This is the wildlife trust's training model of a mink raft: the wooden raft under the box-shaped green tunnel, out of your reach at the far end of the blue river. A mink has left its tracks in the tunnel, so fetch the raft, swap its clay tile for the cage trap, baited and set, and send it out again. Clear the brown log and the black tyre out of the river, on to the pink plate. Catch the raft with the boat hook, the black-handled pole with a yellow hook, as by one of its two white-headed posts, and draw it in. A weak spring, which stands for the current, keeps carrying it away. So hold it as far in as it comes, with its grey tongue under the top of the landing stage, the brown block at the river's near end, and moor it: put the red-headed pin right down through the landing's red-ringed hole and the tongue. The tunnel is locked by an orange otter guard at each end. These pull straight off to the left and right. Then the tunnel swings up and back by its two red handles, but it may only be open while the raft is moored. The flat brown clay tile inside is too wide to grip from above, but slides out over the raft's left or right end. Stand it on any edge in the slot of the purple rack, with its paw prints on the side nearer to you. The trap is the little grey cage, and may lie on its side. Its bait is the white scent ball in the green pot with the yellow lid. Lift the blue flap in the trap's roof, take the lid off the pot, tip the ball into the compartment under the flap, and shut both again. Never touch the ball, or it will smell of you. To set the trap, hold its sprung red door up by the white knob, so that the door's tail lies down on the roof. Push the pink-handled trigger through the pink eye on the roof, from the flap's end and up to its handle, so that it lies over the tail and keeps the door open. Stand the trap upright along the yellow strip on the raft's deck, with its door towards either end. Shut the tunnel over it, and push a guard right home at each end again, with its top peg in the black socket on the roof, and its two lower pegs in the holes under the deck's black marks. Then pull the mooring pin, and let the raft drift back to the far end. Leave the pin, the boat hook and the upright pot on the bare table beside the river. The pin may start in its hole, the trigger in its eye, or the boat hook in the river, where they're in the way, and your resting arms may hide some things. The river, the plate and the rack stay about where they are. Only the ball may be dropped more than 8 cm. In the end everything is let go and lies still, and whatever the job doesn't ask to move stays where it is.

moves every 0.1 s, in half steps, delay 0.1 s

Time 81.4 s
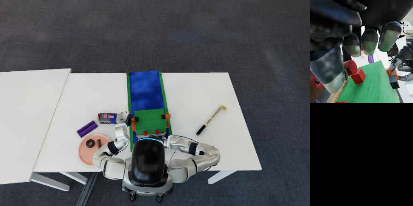C559 R502753344480561577595494530017e568712310 L472743368553581524478486596017e438736315

hold
R498502501503498503490
R496502501504496507490
R497502503504496507490
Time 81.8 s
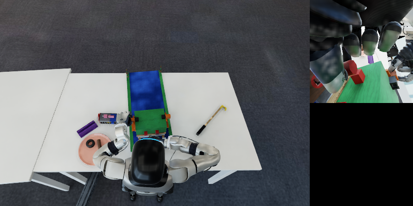C559 R501753344478560577595496531017e568712310 L472743368553581524478486596017e438736315

R499502503
R499504503
R499508503
R499514503
